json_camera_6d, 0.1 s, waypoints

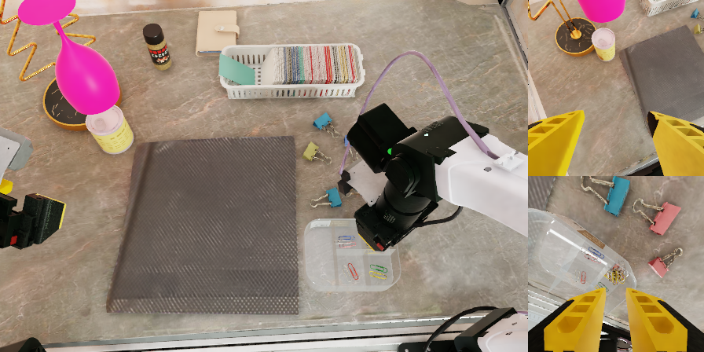R 185 85 671, 2 45 89, 79 -55 27, 25. L -322 30 591, 23 -11 97, 93 33 -18, 79. Camera 703, -1 -45 -89
{"right": {"position": [0.185, 0.085, 0.671], "rotation": [-0.612, -0.700, 0.369, 0.791, -0.551, 0.266], "gripper": 0.025}, "left": {"position": [-0.322, 0.030, 0.591], "rotation": [0.296, -0.940, -0.173, 0.928, 0.326, -0.183], "gripper": 0.079}}

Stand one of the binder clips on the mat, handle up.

{"right": {"position": [0.185, 0.086, 0.672], "rotation": [-0.623, -0.694, 0.362, 0.782, -0.559, 0.275], "gripper": 0.030}, "left": {"position": [-0.322, 0.031, 0.591], "rotation": [0.299, -0.939, -0.172, 0.926, 0.329, -0.186], "gripper": 0.080}}
